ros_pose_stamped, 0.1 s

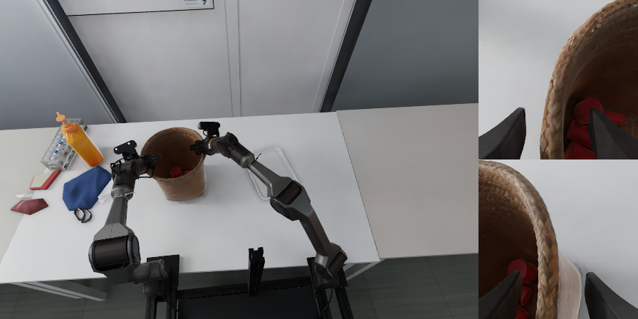R 450 130 210, 51 47 -72, 29 -88 -37, 51. L 379 351 220, 64 11 -76, 33 -93 14, 50. Camera -192 -12 1057, 56 0 -83, -4 -100 -3
right_pose: {position: {x: 0.4497, y: 0.1297, z: 0.2100}, orientation: {x: -0.923, y: -0.085, z: -0.297, w: 0.228}}
right_gripper: {position: 0.0511}
left_pose: {position: {x: 0.3790, y: 0.3505, z: 0.2195}, orientation: {x: 0.921, y: 0.181, z: 0.345, w: 0.010}}
left_gripper: {position: 0.0503}

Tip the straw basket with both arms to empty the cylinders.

right_pose: {position: {x: 0.4537, y: 0.1328, z: 0.2096}, orientation: {x: -0.920, y: -0.080, z: -0.300, w: 0.239}}
right_gripper: {position: 0.0499}
left_pose: {position: {x: 0.3818, y: 0.3504, z: 0.2123}, orientation: {x: 0.920, y: 0.179, z: 0.348, w: 0.012}}
left_gripper: {position: 0.0501}
